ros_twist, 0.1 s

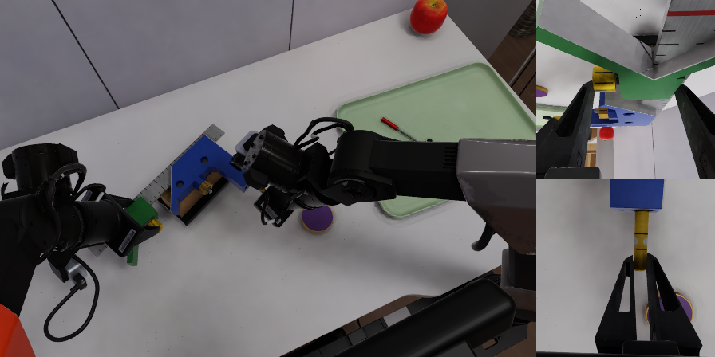R 316 -12 85, 42 22 -88, 45 -89 -1, 9. L 360 196 92, 22 -44 -87, 90 44 0, 62. Camera 91 90 687, 38 -17 -91, -40 -92 0

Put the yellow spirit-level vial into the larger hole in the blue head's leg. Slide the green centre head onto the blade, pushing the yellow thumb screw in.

right_twist: {linear: {x: -0.001, y: 0.000, z: 0.005}, angular: {x: -0.05, y: 0.04, z: 0.01}}
right_gripper: {position: 0.000}
left_twist: {linear: {x: 0.000, y: 0.000, z: 0.000}, angular: {x: 0.00, y: 0.00, z: 0.00}}
left_gripper: {position: 0.050}
